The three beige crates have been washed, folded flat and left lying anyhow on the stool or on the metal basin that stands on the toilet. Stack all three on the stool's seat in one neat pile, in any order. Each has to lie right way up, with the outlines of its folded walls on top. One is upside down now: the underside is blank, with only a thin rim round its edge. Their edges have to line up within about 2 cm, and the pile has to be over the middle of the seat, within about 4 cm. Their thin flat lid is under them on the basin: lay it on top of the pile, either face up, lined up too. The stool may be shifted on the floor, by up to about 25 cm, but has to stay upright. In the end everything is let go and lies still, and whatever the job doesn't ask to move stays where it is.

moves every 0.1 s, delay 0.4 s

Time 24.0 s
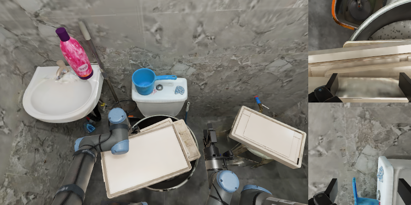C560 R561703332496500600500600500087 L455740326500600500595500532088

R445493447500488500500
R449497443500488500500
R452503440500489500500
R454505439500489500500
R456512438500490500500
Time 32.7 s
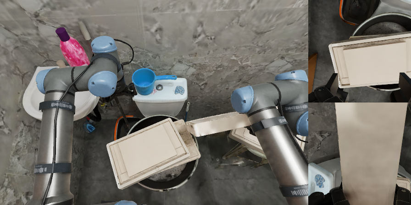C560 R602679330489592537522538410059 L458666343500599487596504529088

R525510502497447496490
R519511499499446498490
R520512500499446498490
R523513499500446498490
R525512498500446499490
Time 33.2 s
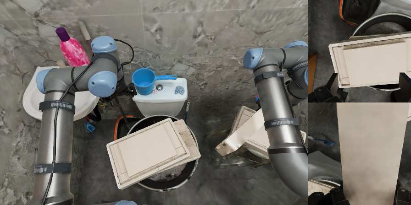C560 R627683335499600503575502434058 L458666343500599487596504529088

R528514496500446498490
R530514496499446498490
R533515496500446497490
R535515495500446498490
R538523489508458489490
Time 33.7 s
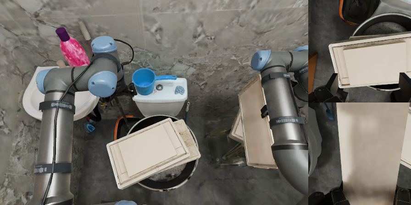C560 R637688335500600502599500514058 L458666343500599487596504529088

R540531482517470482490
R539535475527487475490
R537532474530495475490
R533535474531500475490
R531536476531500476490
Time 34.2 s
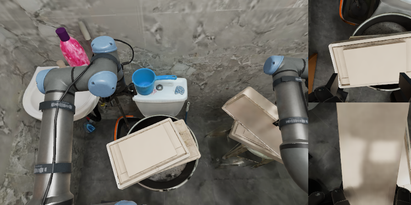C560 R652696333507599509566489574058 L458666343500599487596504529088

R526541480530500476490
R524544482530500477490
R517551487528500478490
R513554491526500480490
R506536496517500487490
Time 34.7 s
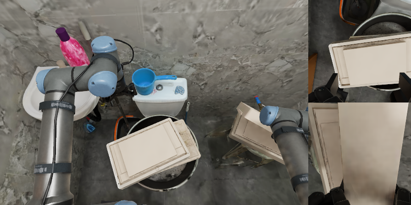C560 R668713322540575552545434560058 L458666343500599487596504529088

R503538498515500489490
R501522501510500493490
R500539499512500490490
R501522502509500493490
R499539498512500490490
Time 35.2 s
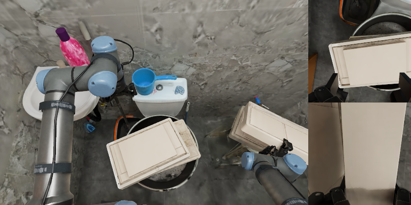C560 R674734318557534575521406527058 L458666343500599487596504529088

R501535502514500490490
R500535498511500491490
R500524499508500494490
R500517499507500495490
R499514500505500496490
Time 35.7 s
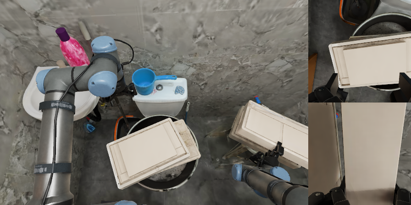C560 R674750317560512579507401510058 L458666343500599487596504529088

R500506500
R500498501
R500498501
R500497501
R500497501
